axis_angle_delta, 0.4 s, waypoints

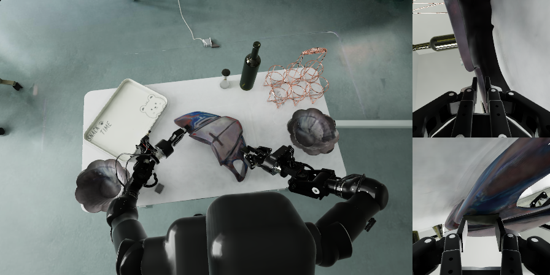R 356 -139 70, 62 62 -49, -53 78 33, 38. L 477 118 76, 67 -71 -18, -3 23 -97, 15. Camera 74 49 1166, 31 -1 -95, -8 -100 -1

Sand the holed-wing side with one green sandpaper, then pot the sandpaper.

right position: 0.6 -1.5 2.6; rotation: 0.65 0.68 -0.34 1.5; gripper: 0.0
left position: -0.5 0.1 -1.0; rotation: 0.79 0.56 -0.27 2.0; gripper: 0.0
